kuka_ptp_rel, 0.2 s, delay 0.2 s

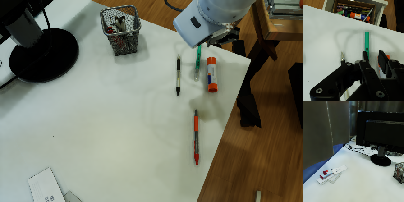R joints 43 32 15 -118 -24 127 -9, 390 -291 87, -40 3 -92, 10 100 -1, 24. Camera 811 -398 544, -46 -4 -89, -8 100 0

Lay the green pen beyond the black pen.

PTP_REL {A1 0.48, A2 2.51, A3 -0.73, A4 0.61, A5 -1.02, A6 1.78, A7 0.86}
GRIP(24.4)
